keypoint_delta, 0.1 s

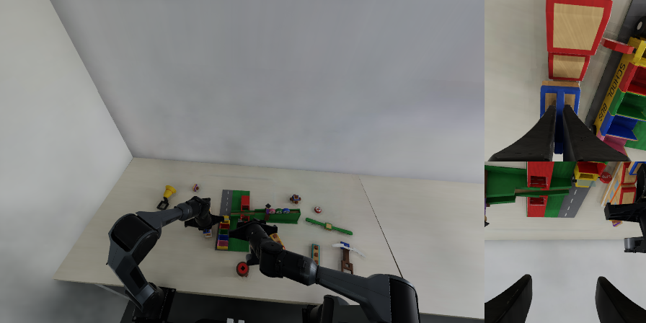R 40 653 321, -23 64 74, -97 -15 -17, 50. L -132 838 380, -1 100 0, 99 1 15, 5. Camera 906, 2 72 69, 100 -3 0

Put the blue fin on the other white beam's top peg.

R500500500504501501496499499 L502503497497499503507500504
